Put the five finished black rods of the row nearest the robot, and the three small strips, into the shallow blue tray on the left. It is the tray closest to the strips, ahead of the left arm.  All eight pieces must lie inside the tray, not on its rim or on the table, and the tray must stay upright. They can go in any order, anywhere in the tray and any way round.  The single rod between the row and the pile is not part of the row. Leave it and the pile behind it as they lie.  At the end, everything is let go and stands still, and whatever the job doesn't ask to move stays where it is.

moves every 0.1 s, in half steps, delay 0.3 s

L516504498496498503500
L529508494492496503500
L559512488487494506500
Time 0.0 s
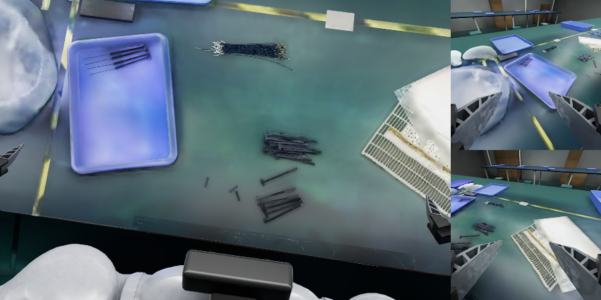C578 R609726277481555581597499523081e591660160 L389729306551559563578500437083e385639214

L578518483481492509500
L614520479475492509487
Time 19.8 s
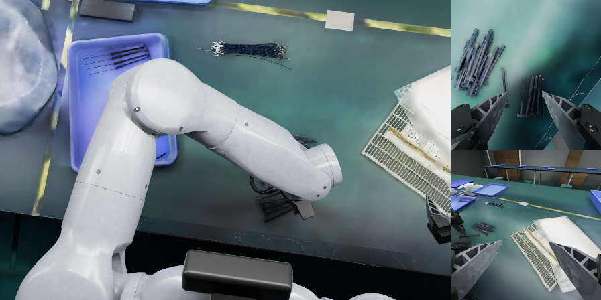C578 R609726277481555581597499523081e591660160 L536764280500600501535501406060e475654299

hold
hold
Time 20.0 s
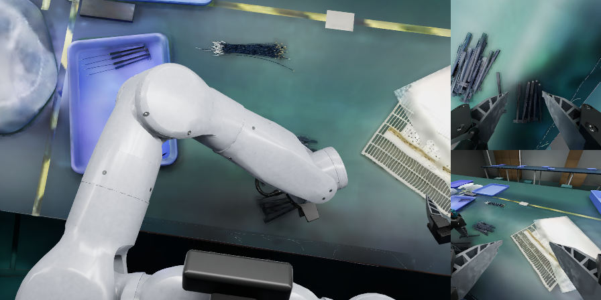C578 R609726277481555581597499523081e591660160 L538765279500600501535501406060e477656298

hold
hold
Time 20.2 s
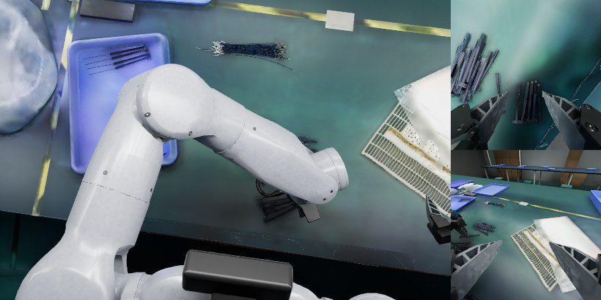C578 R609726277481555581597499523081e591660160 L539765278500600501535501406060e478656298

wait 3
L505508495500510500500
L509518493500518500500
L505520491498510500500
L501518496
L500514500
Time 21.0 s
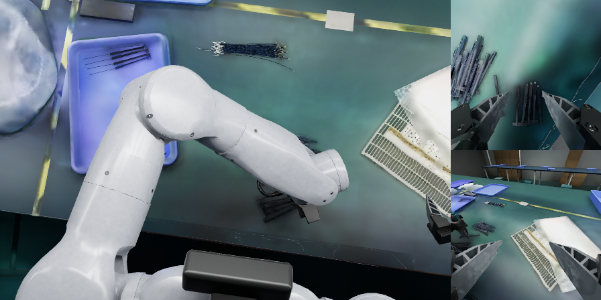C578 R609726277481555581597499523081e591660160 L539767278500600501530501405060e478657298

L500508498
hold
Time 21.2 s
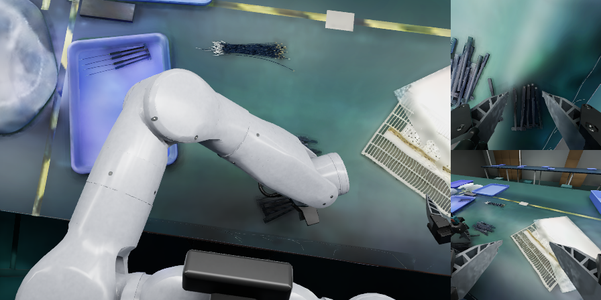C578 R609726277481555581597499523081e591660160 L540769277500600500528500404060e479659297

hold
L500500500500500500495
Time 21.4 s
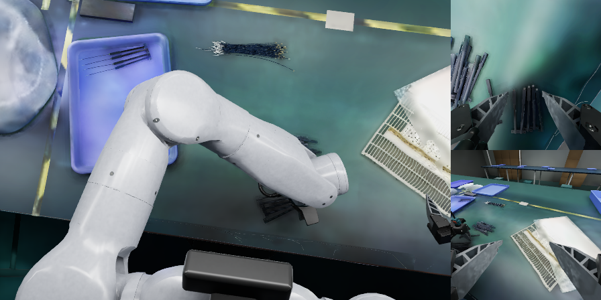C578 R609726277481555581597499523081e591660160 L540770277500600500528500404060e480660297

L500500500500500500495
L500500500500500500494
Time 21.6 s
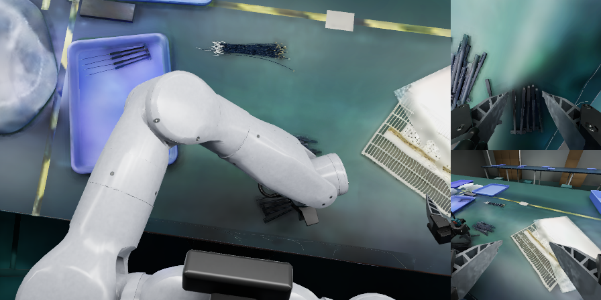C578 R609726277481555581597499523081e591660160 L540770277500600500528500404060e480660297

L500500500500500500494
L500500500500500500494
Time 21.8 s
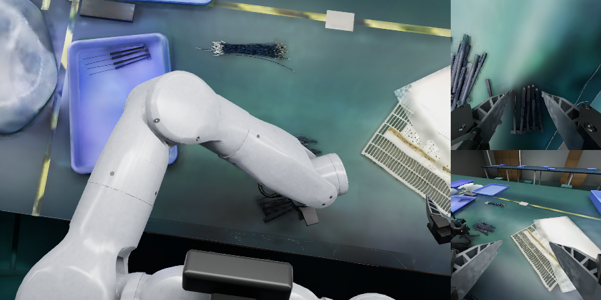C578 R609726277481555581597499523081e591660160 L540770277500600500528500404057e480660297

L500500500500500500494
L500500500500500500494
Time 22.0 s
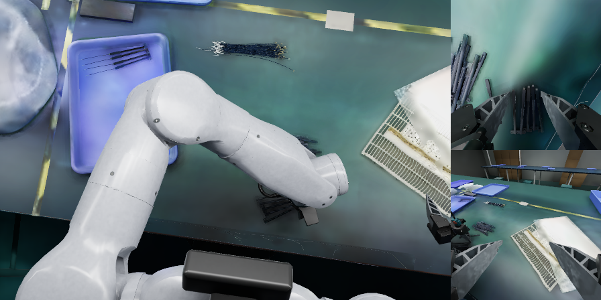C578 R609726277481555581597499523081e591660160 L540770277500600500528500404053e480660297

L500500500500500500494
L500500500500500500494
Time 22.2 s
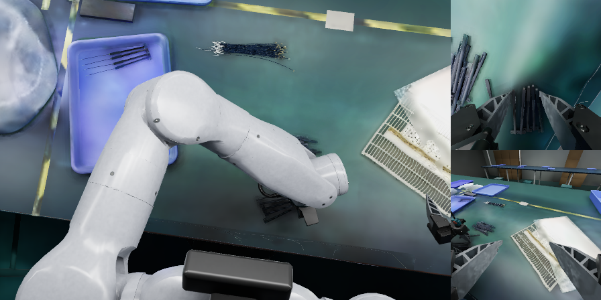C578 R609726277481555581597499523081e591660160 L540770277500600500528500404048e480660297

L500500500500500500494
L500500500500500500494
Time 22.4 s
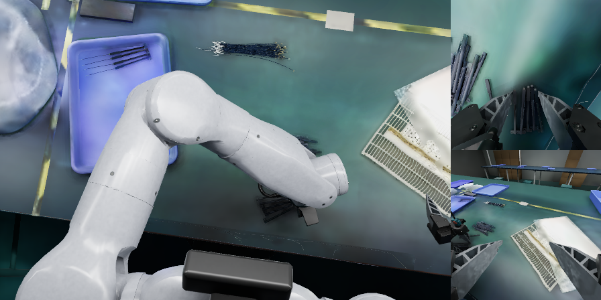C578 R609726277481555581597499523081e591660160 L540770277500600500528500404044e480660297

L500500500500500500494
L500500500500500500494
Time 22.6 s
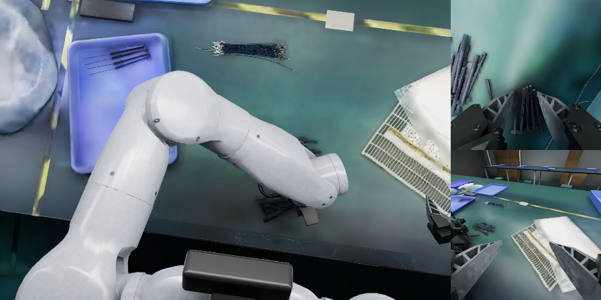C578 R609726277481555581597499523081e591660160 L540770277500600500528500404040e480660297

L500500500500500500494
L500500500500500500494
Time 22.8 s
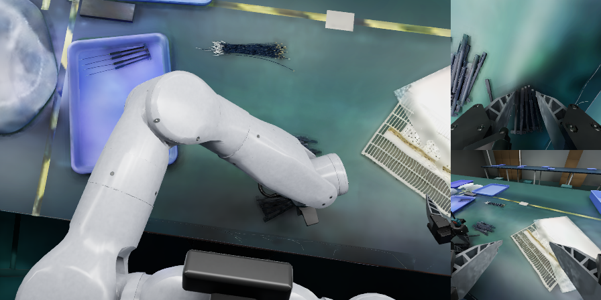C578 R609726277481555581597499523081e591660160 L540770277500600500528500404035e480660297

L500500500500500500494
L500500500500500500495
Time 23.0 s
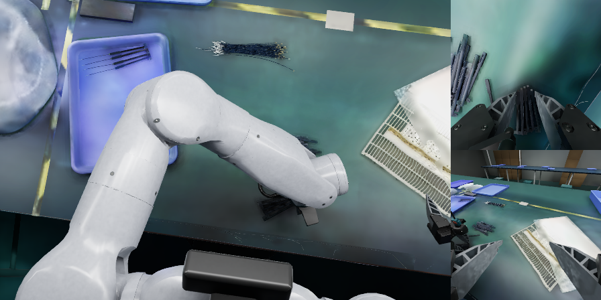C578 R609726277481555581597499523081e591660160 L540770277500600500528500404032e480660297

L500500500500500500495
L500500500500500500507
